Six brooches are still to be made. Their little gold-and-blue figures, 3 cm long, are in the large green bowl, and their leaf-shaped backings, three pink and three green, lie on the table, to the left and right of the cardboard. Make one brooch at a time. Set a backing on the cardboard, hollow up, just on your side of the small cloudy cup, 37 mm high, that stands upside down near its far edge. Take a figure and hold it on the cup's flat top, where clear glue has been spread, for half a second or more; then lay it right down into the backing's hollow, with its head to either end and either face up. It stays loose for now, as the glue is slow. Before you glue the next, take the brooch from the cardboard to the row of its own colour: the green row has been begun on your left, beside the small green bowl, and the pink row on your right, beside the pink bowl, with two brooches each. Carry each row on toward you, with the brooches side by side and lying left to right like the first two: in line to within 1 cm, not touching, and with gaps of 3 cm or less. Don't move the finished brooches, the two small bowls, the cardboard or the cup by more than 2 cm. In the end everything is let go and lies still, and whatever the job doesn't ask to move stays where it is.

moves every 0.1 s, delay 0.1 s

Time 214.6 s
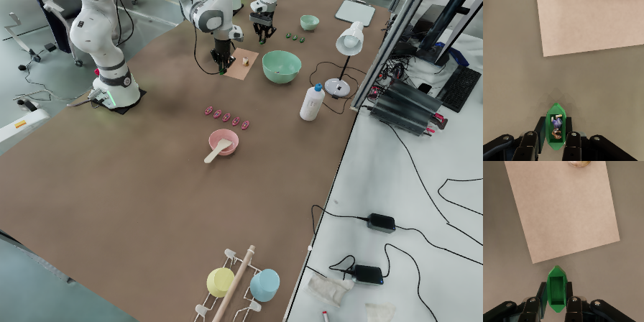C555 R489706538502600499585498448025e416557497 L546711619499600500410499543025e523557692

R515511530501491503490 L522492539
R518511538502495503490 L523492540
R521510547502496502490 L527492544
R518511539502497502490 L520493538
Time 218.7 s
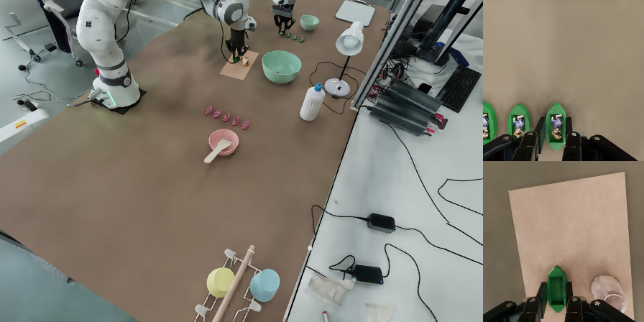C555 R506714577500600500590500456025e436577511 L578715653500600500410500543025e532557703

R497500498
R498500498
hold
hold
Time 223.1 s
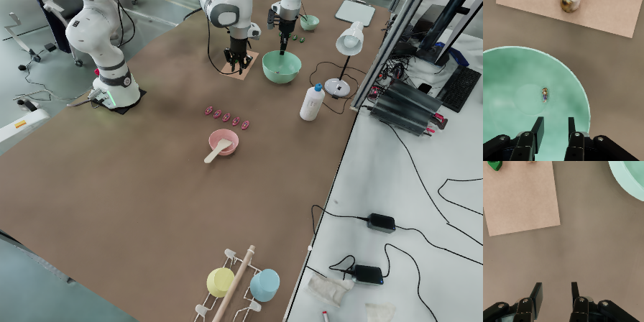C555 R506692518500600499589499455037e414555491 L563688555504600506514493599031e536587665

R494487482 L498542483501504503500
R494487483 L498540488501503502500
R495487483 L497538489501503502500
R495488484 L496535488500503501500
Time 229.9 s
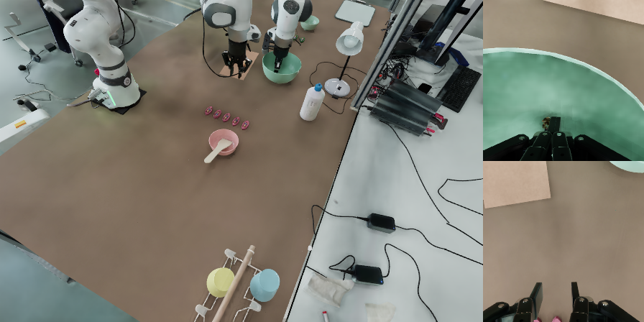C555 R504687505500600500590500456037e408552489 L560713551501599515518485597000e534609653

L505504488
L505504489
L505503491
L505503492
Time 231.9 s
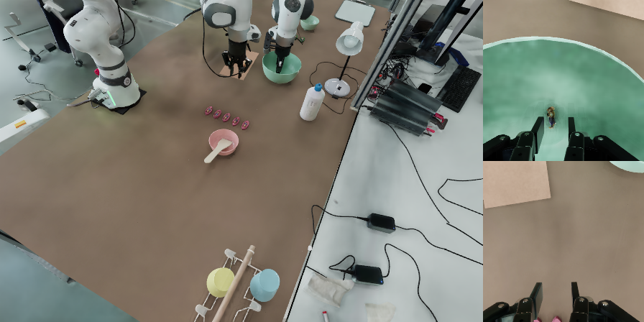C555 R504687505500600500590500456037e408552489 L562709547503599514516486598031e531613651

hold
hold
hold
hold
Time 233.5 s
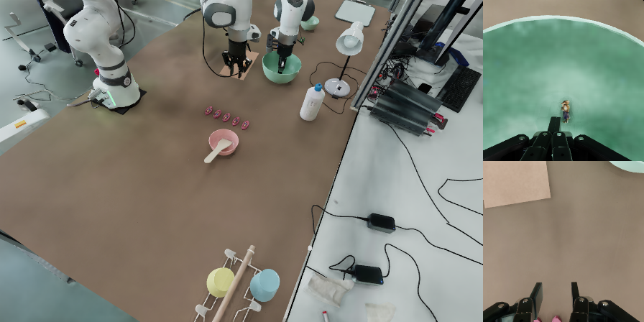C555 R504687505500600500590500456037e408552489 L564710543501600499513501599000e536607655

L490509510
L490510510
L491510509
L492511509
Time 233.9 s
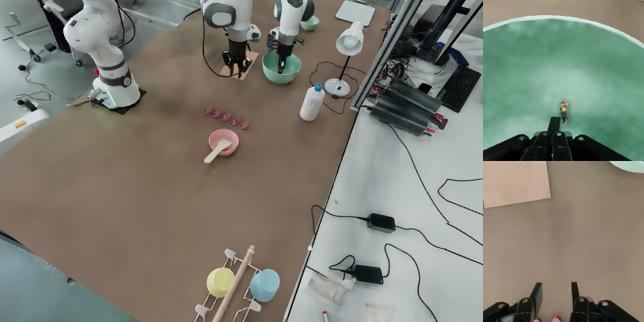C555 R504687505500600500590500456037e408552489 L563711543500600499513501599000e537607656

L492510508
L492509508
L493509509
L493509511
L493509512
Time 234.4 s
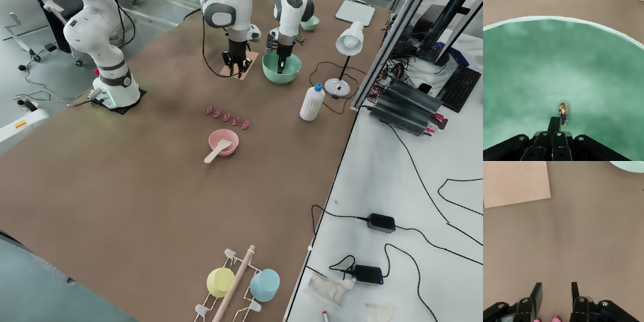C555 R504687504500600500590500456037e408552489 L563711543500600499513501599000e537607656

L493508513
L493507514
L492506515
L492505516
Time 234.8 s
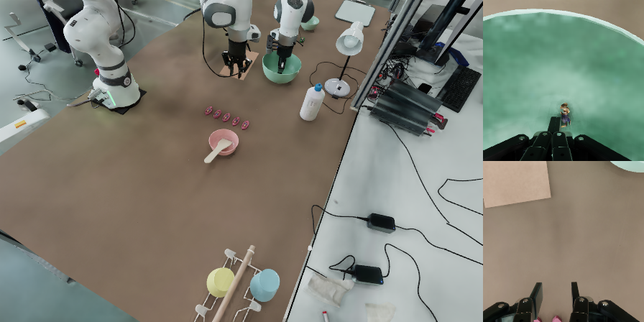C555 R504687504500600500590500456037e408552489 L564713544500600499513501599000e537607656

L492504516
L492504516
L492504516
L492504515
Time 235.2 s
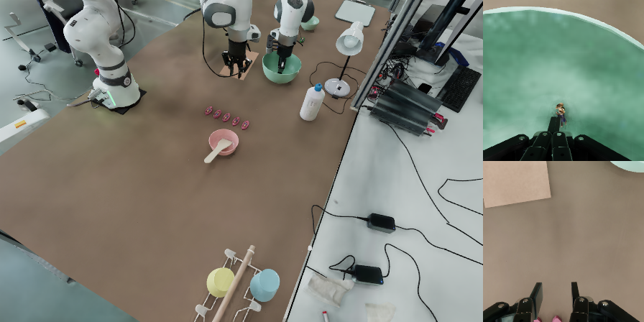C555 R504687504500600500590500456037e408552489 L564713545500600499513501599000e538605657

L491504514
L491504513
L491504512
L491501511
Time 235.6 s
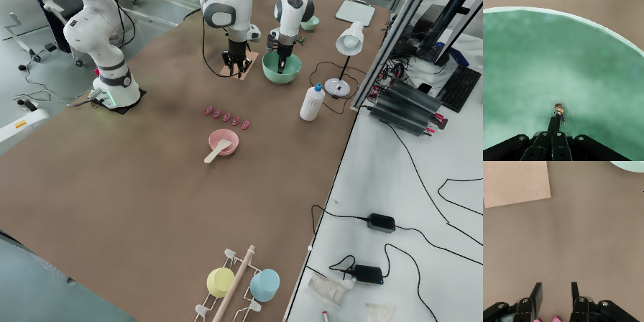C555 R504687504500600500590500456037e408552489 L564713546500600499513501599000e538604658

L491498511
L492496511
L492495511
L493494510502501500531
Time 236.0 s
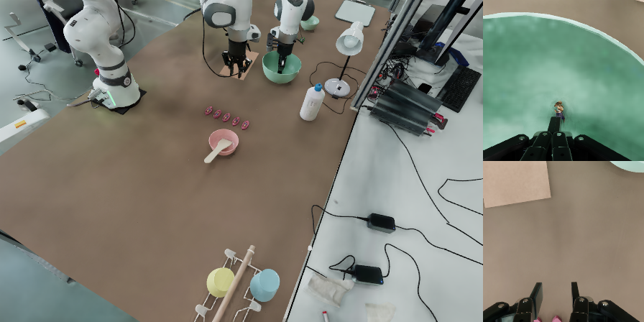C555 R504687504500600500590500456037e408552489 L564711546500600498512502599000e538603658

L494493511502501500531
L493497511503501501530
L492501512503501501517
L491504513504501501505
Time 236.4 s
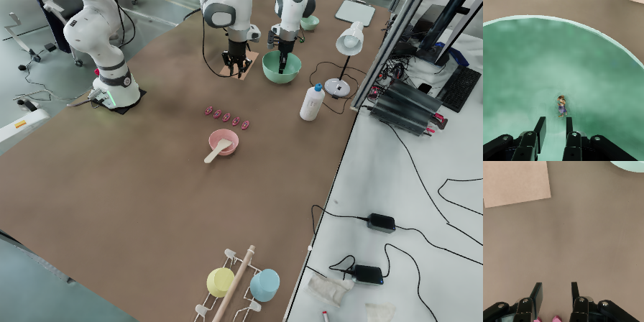C555 R504687504500600500590500456037e408552489 L565708546501600497512503599028e538601659

L490506513503501501500
L490506512503501501500
L490506512503501501500
L492504511503500501500
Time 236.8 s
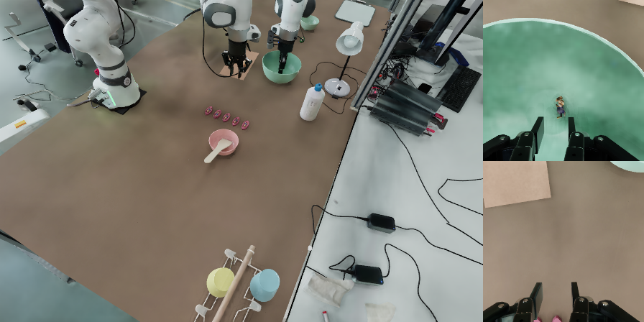C555 R504687504500600500590500456037e408552489 L564708547500600498513502599031e538601659

L496502508
L499500505
L501499502
hold
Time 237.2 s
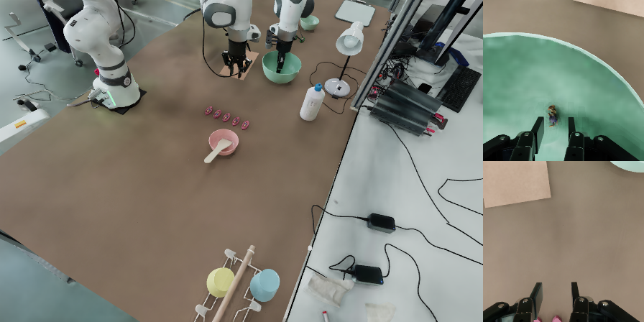C555 R504687504500600500590500456037e408552489 L562709549499600500513500599031e539600660

hold
L501501498
L501501498
L501501498
L501501498
L501501498
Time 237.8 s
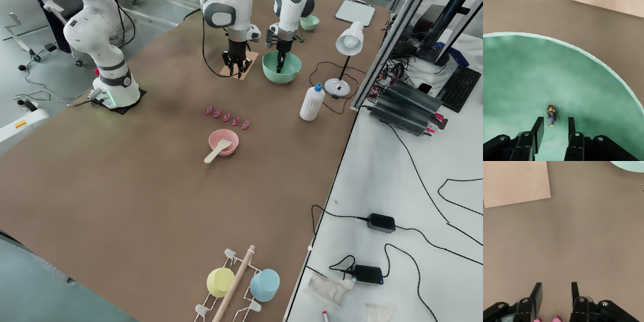C555 R504687504500600500590500456037e408552489 L562709549500600500512500599031e539599660

L500501498
L500501498
L500501498
L500501498
L500501498
L500501498
L500501498
L500501498
L499505496500498500493
L497508494500495500493
L497508494500495500493
L498510493500497500500
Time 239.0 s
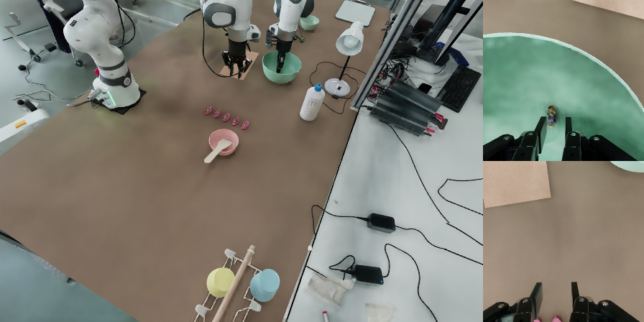C555 R504687504500600500590500456037e408552489 L562709549499600501510499600024e539600660

L500510494
L502510494
L503510495
L503511496
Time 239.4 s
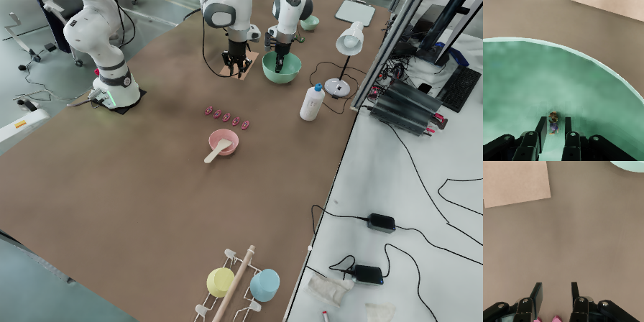C555 R504687504500600500590500456037e408552489 L561712549499600501508499600024e538602659

L503510496
L503507496
L503505495
L503503494
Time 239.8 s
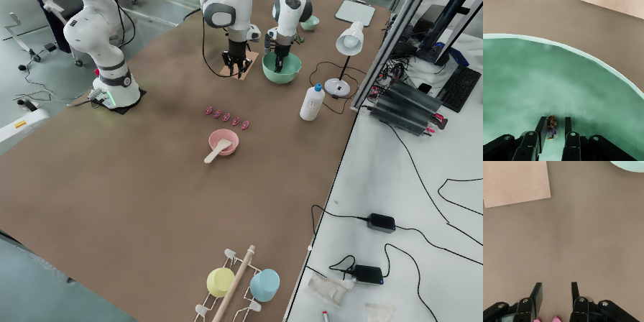C555 R504687504500600500590500456037e408552489 L560714549498600502508499600024e539603658

L504502494
L504502495
L504502495
L503502496
L501502496
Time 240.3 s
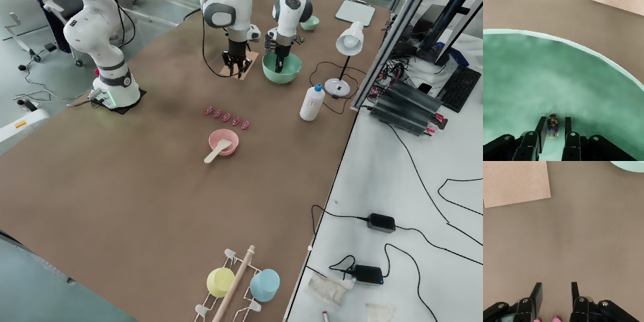C555 R504687504500600500590500456037e408552489 L561714548499600501508499600024e538604658

L500501497
hold
hold
hold
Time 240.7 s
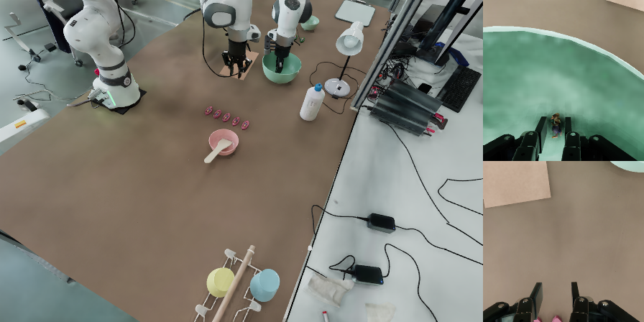C555 R504687504500600500590500456037e408552489 L561715547500600501508499600024e538604657

hold
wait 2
L500500501500499500476
L500499501500499500476
L499499501500499500477
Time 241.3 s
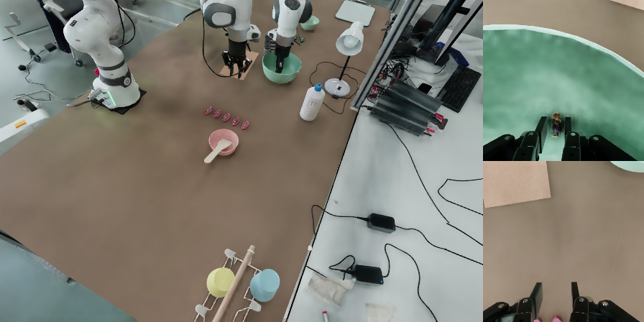C555 R504687504500600500590500456037e408552489 L561715547500600501508499600017e538604657

L499499501500500500489
L499499501500500500489
L499499501500500500489
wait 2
L499486502
L499473502
L499460502500492500490
L498450504500484501490
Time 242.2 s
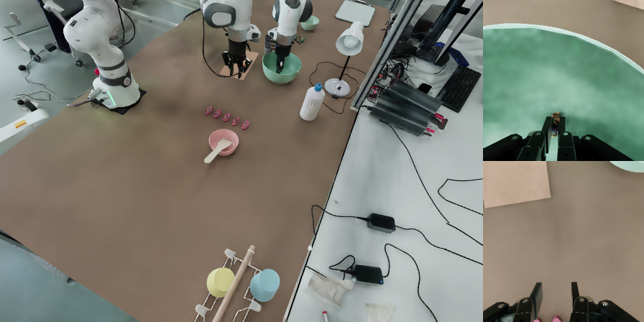C555 R504687504500600500590500456037e408552489 L562712546501600499506501600011e538603658

L496447507502478501490
L495447510502476501490
L489452513503475501490
L484456516503474502490
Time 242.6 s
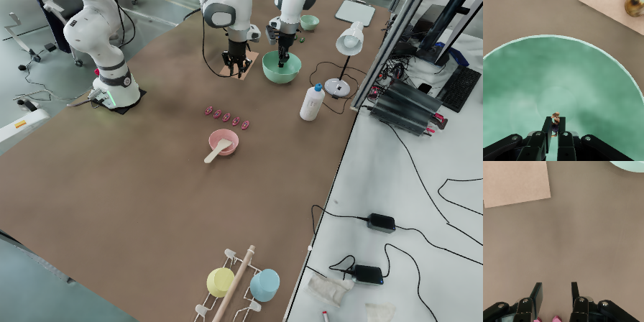C555 R504687504500600500590500456037e408552489 L563697545501600498485502599011e536596659

L473470522503474501490
L465482527503474501490
L459493532503474501490
L457498534502474500490
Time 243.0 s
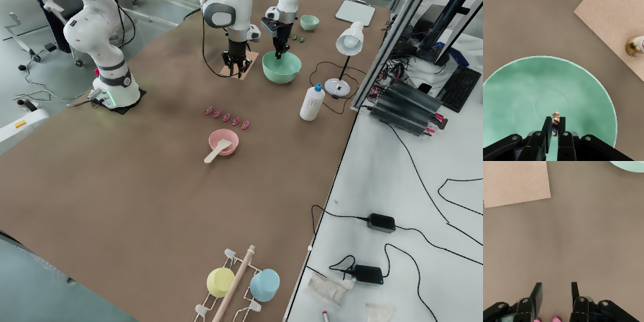C555 R504687504500600500590500456037e408552489 L556688547500600499458501591011e533588662

L458500535502473500490
L459499536501473499490
L459498535501473499490
L459497535501474499490
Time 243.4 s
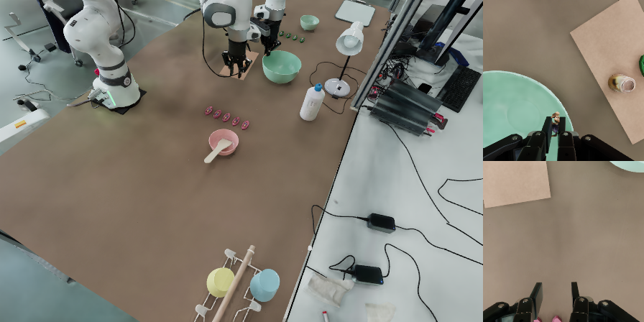C555 R504687504500600500590500456037e408552489 L543689553499600499434500575011e528579666

L459498534501474499490
L460499533501474499490
L462505532501473500490
L464510531501473500490
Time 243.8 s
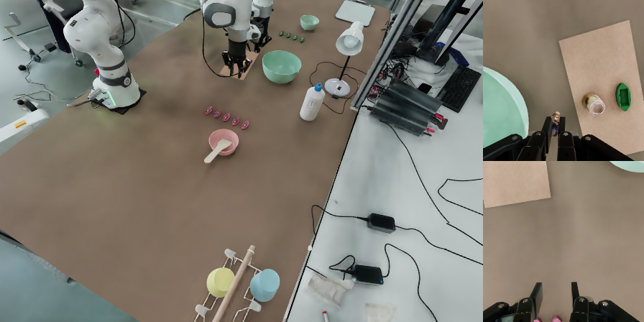C555 R504687504500600500590500456037e408552489 L530690560500600500416500554011e523573669

L476508524500481500490
L483514520500490499490
L489516516500496500490
L491518514
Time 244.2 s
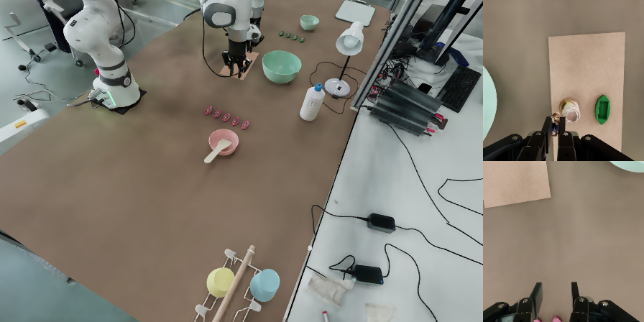C555 R504687504500600500590500456037e408552489 L522694565500600500407500537011e519570671

L492518512
L492516509
L494515506
L496514503
